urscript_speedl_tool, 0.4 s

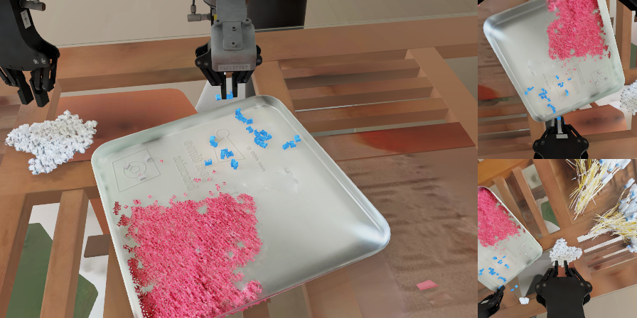R -262 333 414, -3 99 -14, -96 1 27, 14. L -19 385 486, -1 100 0, -100 -1 -7, 8. Camera 432, -1 74 67, 100 1 0

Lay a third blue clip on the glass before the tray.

speedl(in_tool([0.000, 0.000, 0.000, 0.00, 0.00, 0.00]), a=5) # right
rq_move(203) # right
speedl(in_tool([-0.096, -0.044, 0.020, 0.00, 0.00, -0.01]), a=5) # left
rq_move(255) # left
